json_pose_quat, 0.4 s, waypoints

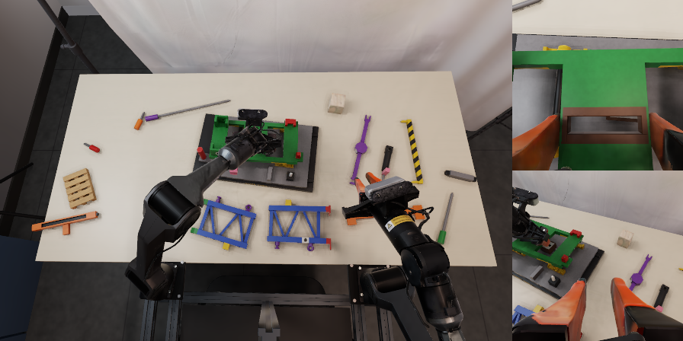R 220 -230 289, 83 23 -51, 30 -95 4, 26. L 409 35 92, 40 0 -91, -6 -100 -3, 76. Camera 2 -3 980, 33 3 -94, 2 -100 -3
{"right": {"position": [0.220, -0.230, 0.289], "rotation": [0.056, -0.858, -0.141, -0.492], "gripper": 0.026}, "left": {"position": [0.409, 0.035, 0.092], "rotation": [0.008, -0.978, 0.032, -0.206], "gripper": 0.076}}

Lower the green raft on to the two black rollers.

{"right": {"rotation": [0.056, -0.857, -0.140, -0.492], "gripper": 0.025}, "left": {"position": [0.422, 0.009, 0.088], "rotation": [-0.020, -0.964, 0.069, -0.255], "gripper": 0.035}}
